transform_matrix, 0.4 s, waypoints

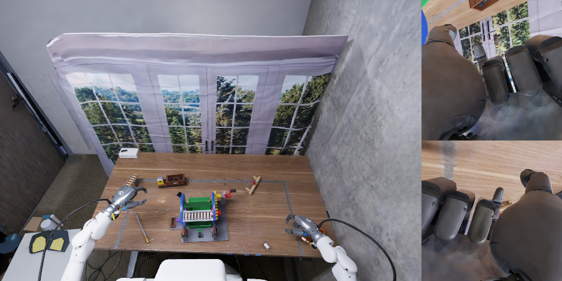R 397 -463 88, 11 39 -91, -95 32 2, 33, tips -73 -141 227, -72 -183 228, -35 -148 128, -15 -150 123, 1 -156 117. L 500 324 235, 38 -46 -81, 91 4 40, 30, tips -58 151 220, -57 190 221, -27 155 120, -5 155 118, 13 161 109. Camera -129 -55 1312, 70 1 -71, 1 -100 -1
right matrix: -0.305 -0.946 0.112 0.397 -0.861 0.324 0.392 -0.463 -0.407 0.023 -0.913 0.088; gripper: 0.033; thumb: -0.073 -0.141 0.227; index: -0.072 -0.183 0.228; middle: -0.035 -0.148 0.128; ring: -0.015 -0.150 0.123; little: 0.001 -0.156 0.117
left matrix: 0.150 0.914 0.377 0.500 0.889 0.042 -0.456 0.324 -0.433 0.404 -0.806 0.235; gripper: 0.030; thumb: -0.058 0.151 0.220; index: -0.057 0.190 0.221; middle: -0.027 0.155 0.120; ring: -0.005 0.155 0.118; little: 0.013 0.161 0.109

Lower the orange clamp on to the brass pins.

right matrix: -0.367 -0.922 0.121 0.373 -0.869 0.386 0.309 -0.526 -0.331 0.008 -0.943 0.075; gripper: 0.032
left matrix: 0.151 0.914 0.377 0.500 0.889 0.041 -0.457 0.324 -0.433 0.404 -0.806 0.235; gripper: 0.028
